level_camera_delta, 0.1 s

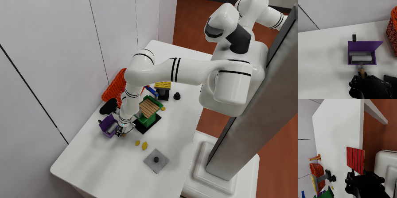R 438 888 842, -73 67 14, 62 74 -27, 33. L -147 890 515, -21 97 14, 53 0 85, 15. Camera 912, 0 77 64, 100 0 0

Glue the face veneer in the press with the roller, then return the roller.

R499518498500500501501 L499468499500500501488
